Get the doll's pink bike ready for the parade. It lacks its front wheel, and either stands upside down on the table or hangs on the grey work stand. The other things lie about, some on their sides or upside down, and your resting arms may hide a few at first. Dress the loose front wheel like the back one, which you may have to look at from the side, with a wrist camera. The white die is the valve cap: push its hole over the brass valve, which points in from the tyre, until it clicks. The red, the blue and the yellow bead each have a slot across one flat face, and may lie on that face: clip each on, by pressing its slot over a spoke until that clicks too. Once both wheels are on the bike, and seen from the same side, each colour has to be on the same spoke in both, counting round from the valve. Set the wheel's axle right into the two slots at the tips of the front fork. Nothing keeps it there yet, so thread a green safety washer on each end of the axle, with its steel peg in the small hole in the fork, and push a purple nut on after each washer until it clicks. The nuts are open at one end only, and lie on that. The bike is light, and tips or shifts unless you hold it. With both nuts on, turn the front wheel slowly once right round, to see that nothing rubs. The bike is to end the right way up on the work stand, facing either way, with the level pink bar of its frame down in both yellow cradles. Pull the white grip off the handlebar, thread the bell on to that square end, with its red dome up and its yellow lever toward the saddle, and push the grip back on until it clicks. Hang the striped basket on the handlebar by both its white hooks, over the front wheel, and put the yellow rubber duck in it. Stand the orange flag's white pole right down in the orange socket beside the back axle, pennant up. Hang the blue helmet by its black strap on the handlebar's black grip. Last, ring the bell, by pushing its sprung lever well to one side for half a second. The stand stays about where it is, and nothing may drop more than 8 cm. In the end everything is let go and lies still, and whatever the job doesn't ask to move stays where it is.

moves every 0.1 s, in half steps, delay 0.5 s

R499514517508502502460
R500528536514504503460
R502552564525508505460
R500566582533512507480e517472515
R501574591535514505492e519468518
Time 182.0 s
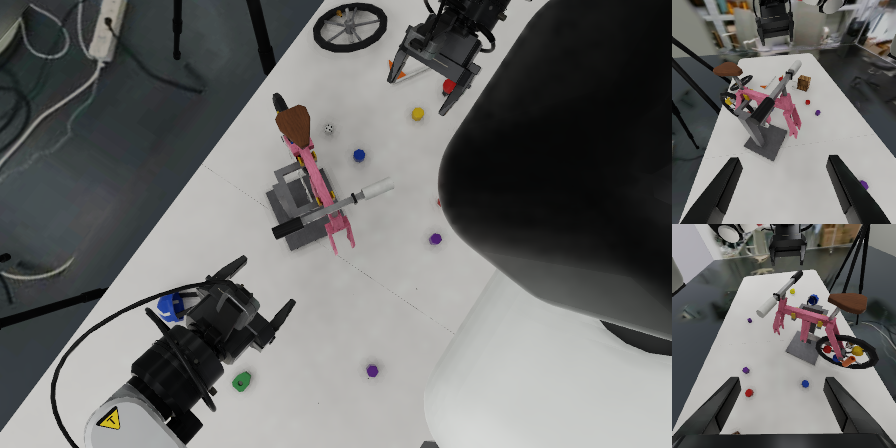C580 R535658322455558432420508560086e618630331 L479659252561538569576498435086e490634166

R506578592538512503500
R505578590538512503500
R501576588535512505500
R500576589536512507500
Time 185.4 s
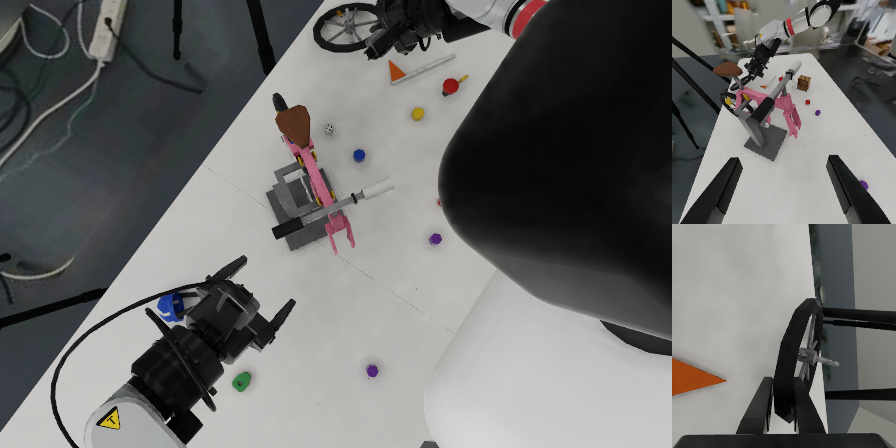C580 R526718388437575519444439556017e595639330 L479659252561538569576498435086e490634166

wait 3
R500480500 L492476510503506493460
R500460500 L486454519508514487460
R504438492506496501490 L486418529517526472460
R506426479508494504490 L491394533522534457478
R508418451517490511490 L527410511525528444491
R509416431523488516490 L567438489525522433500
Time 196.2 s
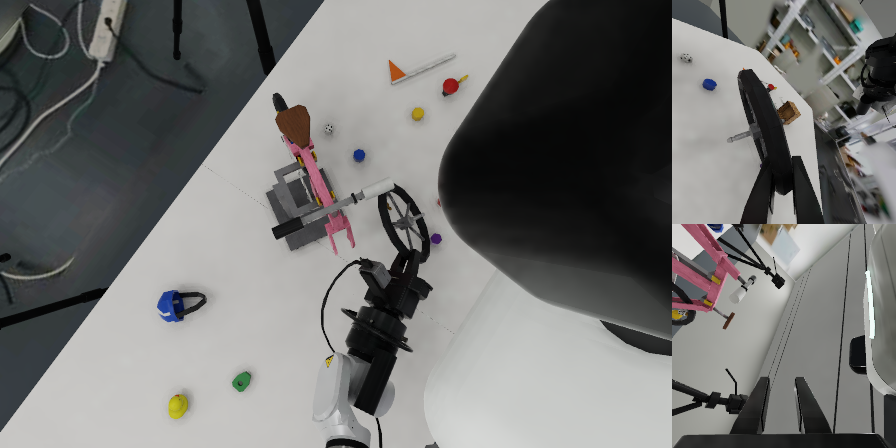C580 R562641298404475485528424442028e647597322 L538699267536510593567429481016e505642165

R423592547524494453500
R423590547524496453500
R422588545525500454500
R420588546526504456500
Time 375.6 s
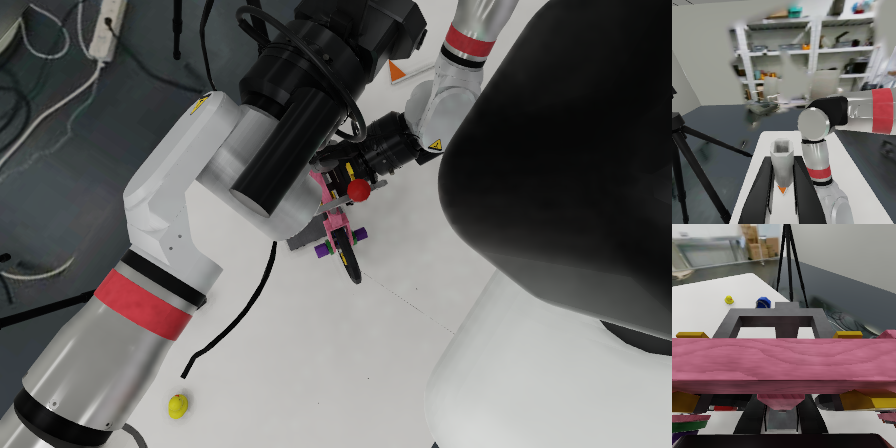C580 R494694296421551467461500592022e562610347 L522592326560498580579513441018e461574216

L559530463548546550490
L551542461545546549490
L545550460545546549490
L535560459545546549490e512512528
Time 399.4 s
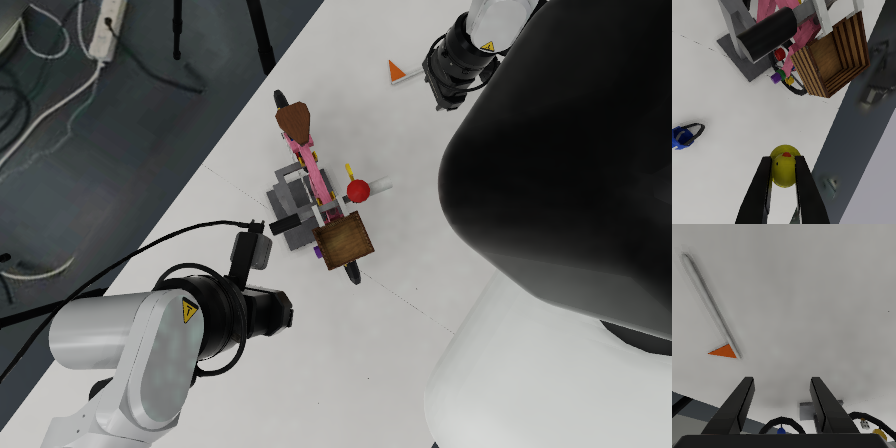C580 R554711351480598491532498405057e570586355 L482658245536591520593466485022e461572182

R491516537504496492500 L548494547509500518490
R497512528503498493500 L545498542510500515490e500508565
R495510525503498493500 L543502539511500517490e503516565
R499506513 L539502534509498513490
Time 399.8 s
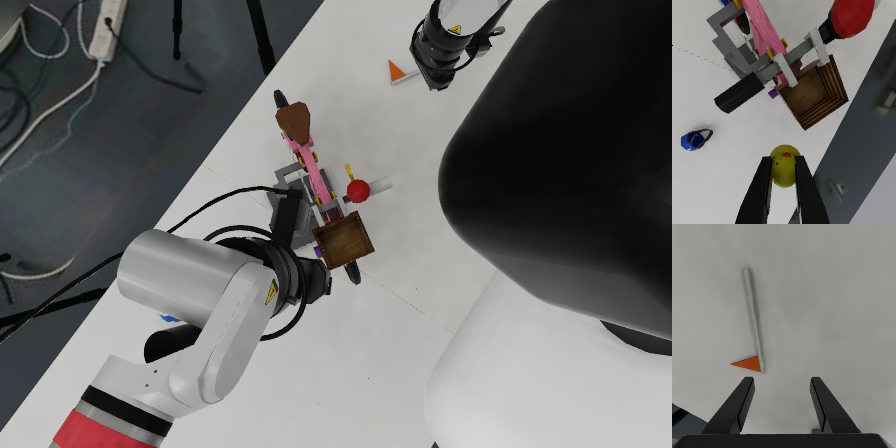C580 R552716366494600497541500409057e573593355 L493654257522595521597481486022e459569194

L536502529508500512490
L518498519504500507490
Re511504502 L508498504
Re511504502 Le498508497
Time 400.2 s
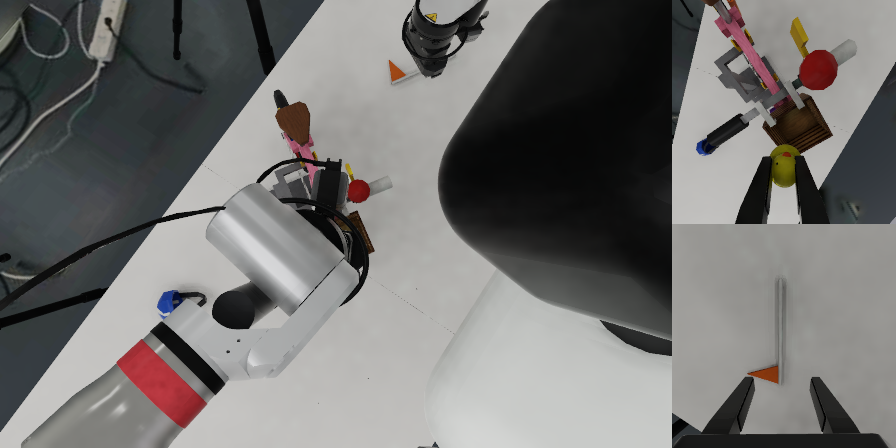C580 R550718373499600500544500410057e573598354 L502654266509595529599494487022e460569207

hold
hold
hold
hold
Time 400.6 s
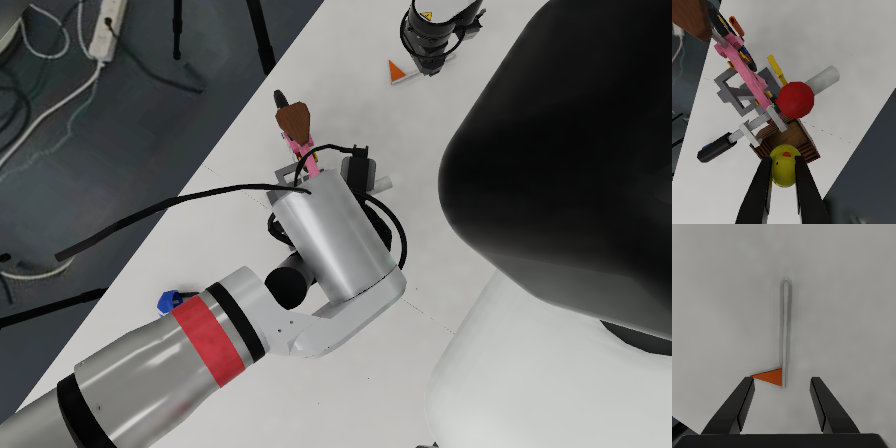C580 R550719372500600500544500410057e572599354 L506654269505595531599499488022e461571215

hold
hold
hold
L500508500
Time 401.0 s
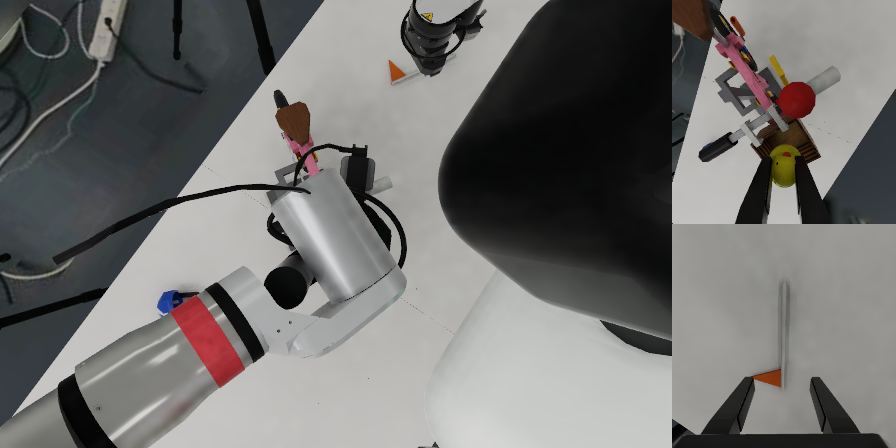C580 R550719373500600500544500410057e573600354 L506654270505595532599499488022e461571214

L500518500
L502526496
L502528496
L502530496
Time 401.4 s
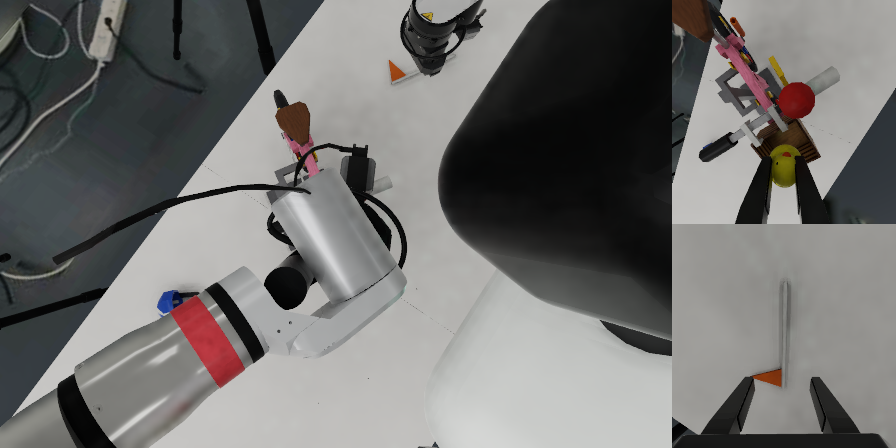C580 R550718373500600500544500410057e573600354 L506654270505595532599499488022e461572214

L502532496498498501490e497544502
L501532494e496548501
L504528495
L501524497
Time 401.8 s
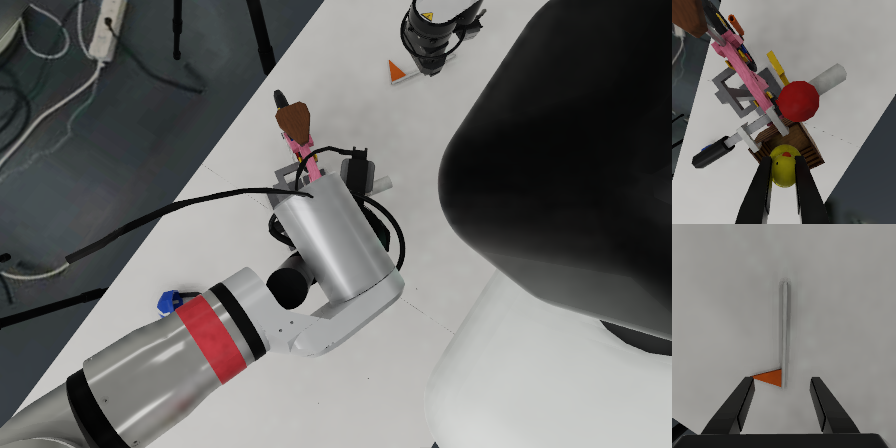C580 R550718373500600500544500410057e573600354 L506658270504595532599500487022e460575215

L501524497497498499490
L502514499
L502506499e499518496
Le498514494
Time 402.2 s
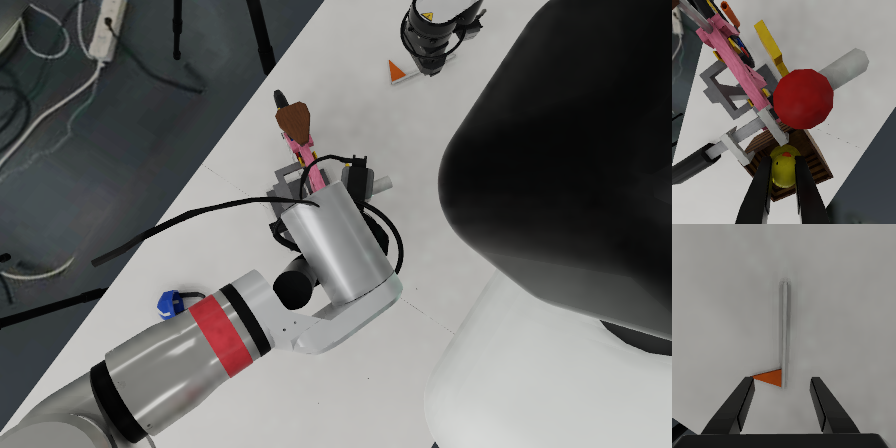C580 R550718373500600500544500410057e573600354 L506663269504595532599500488022e460581215

hold
hold
hold
R500500500500500500466 L500500500500500500514
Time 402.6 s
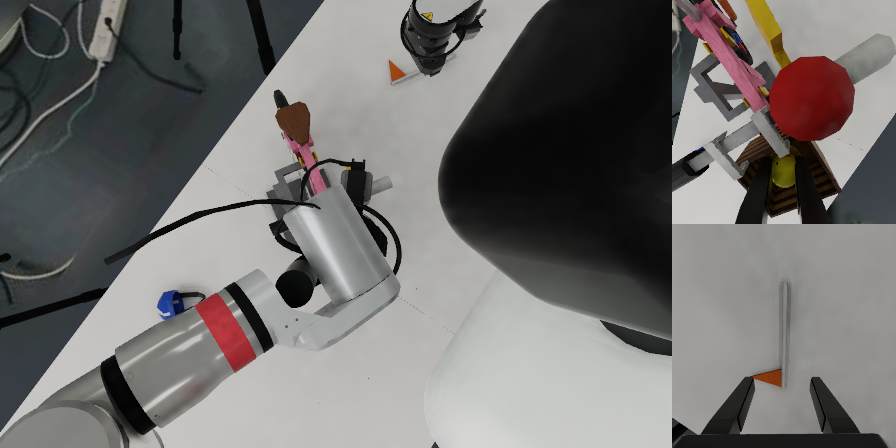C580 R550718373500600500544500410057e573600354 L506666269503595531599500488022e460583216

R500500500500500500466 L500500500500500500508
R500500500500500500480 L500500500500500500506
hold
hold
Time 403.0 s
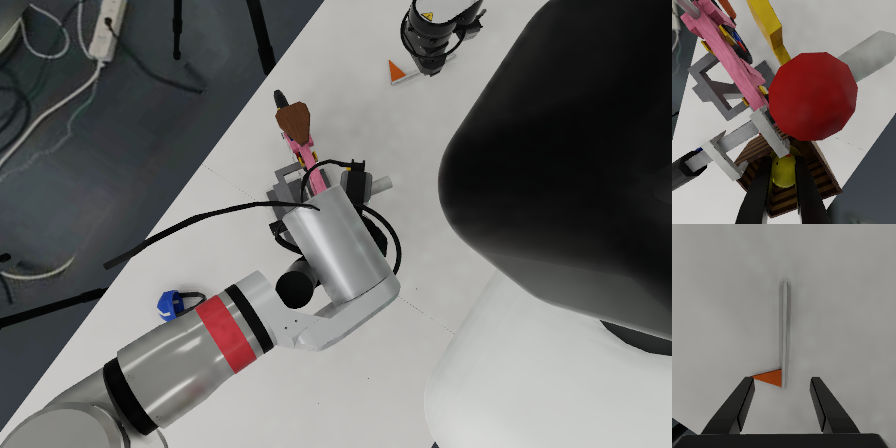C580 R550718373500600500544500410057e573600354 L506667269503595531599500489022e460585215

hold
hold
hold
hold
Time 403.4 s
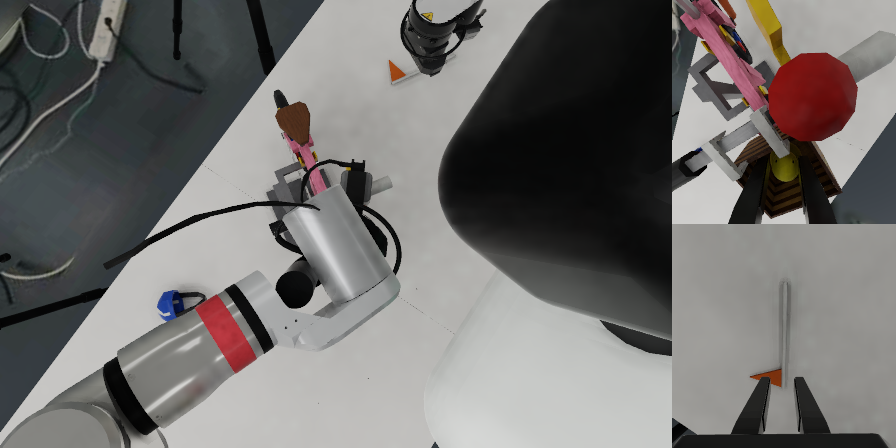C580 R550718373500600500544500410024e573600354 L506667269503595531599500489030e459584215

L500478493
R501500502 L500458486
L475448473499506503500
L454448461498512504500
L421472447496520508500
L398496438492528510500
L388512430487528509500
L389514432488528508500e511498406
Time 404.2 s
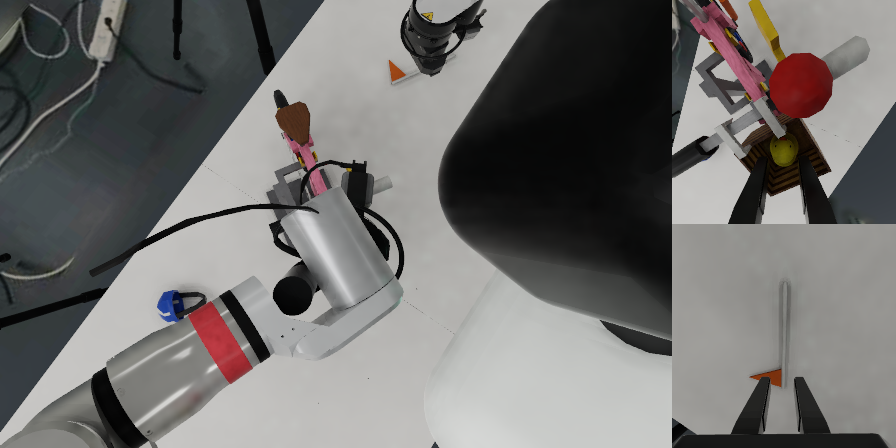C580 R550718373500600500544500410024e574600354 L505660265504595530599500486030e459580209

L389522435489530509500e513506422
L387530436488530511500
Re513504501 L390544446486534512500
Re513504501 L391554453485536510500
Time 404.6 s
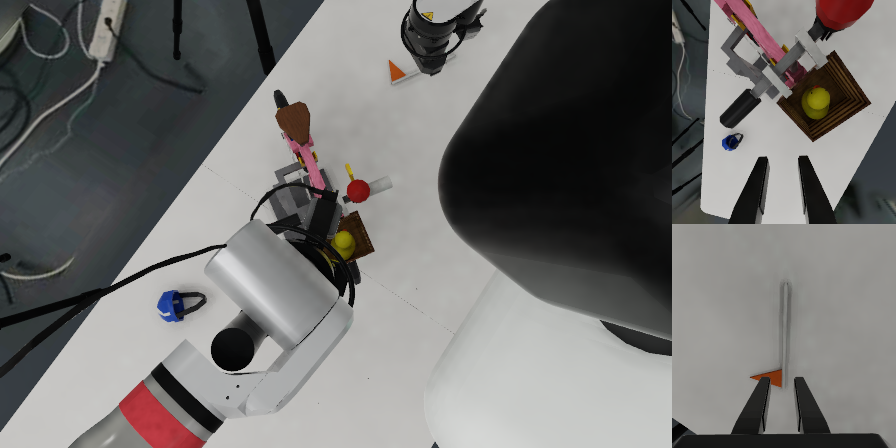C580 R550718373500600500544500410024e574600354 L486657254504597524594505465030e459574192

L400568461485538510500
L403580471486538512500
L415594485485538510500
L422602495483538511500
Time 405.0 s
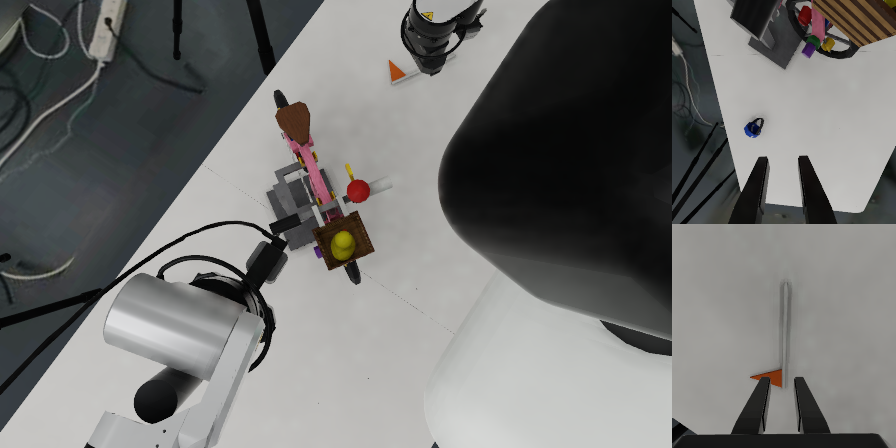C580 R550718373500600500544500410024e574600354 L463663242501599515581509442030e460575180

L434608506486538512500e493582550
L442612510488538511500e501588552
L452610515488532508500
L458600516488530508500
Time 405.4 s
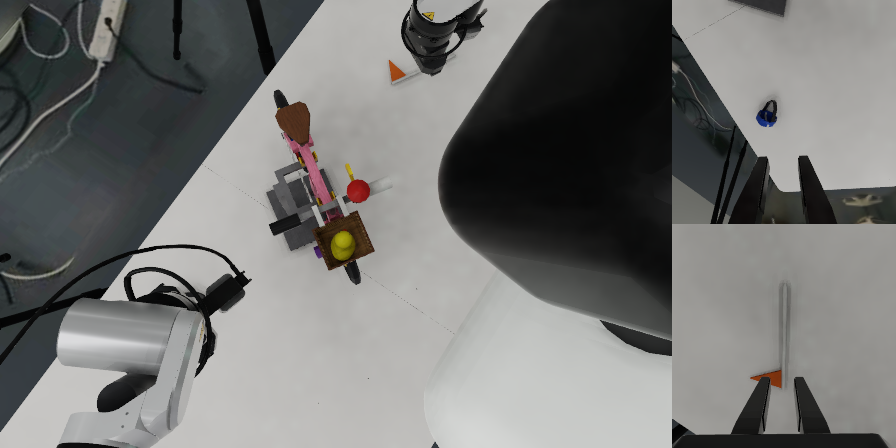C580 R550718373500600500544500410024e575600354 L442678237495600506559508420030e459582183

L469574511492522506500
L479554504493514504500
L489526502497506502500
L501510497
